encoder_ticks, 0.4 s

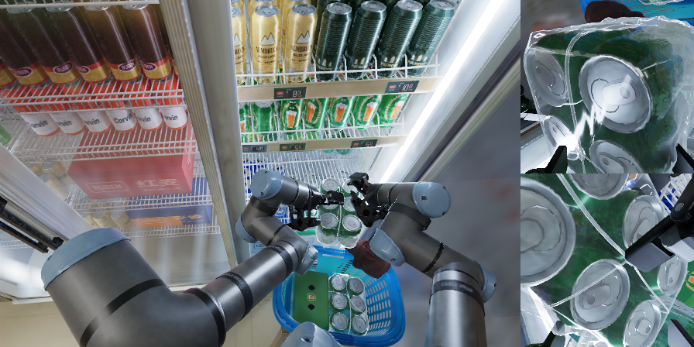R joints 51 -97 122 -137 -62 203, 539 -310 148, 55 17 -82, 67 50 55, 88. L joints 47 -73 111 -170 -112 135, 515 -227 129, 20 -70 -68, 21 71 -67, 88. Camera 73 2 890, 60 0 -80, -1 -100 0
2631,945,3441,486,1348,4359,88,2583,1218,3308,109,772,3589,88

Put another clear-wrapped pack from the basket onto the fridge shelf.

2651,976,3453,376,1367,4389,88,2593,1243,3286,61,784,3544,87
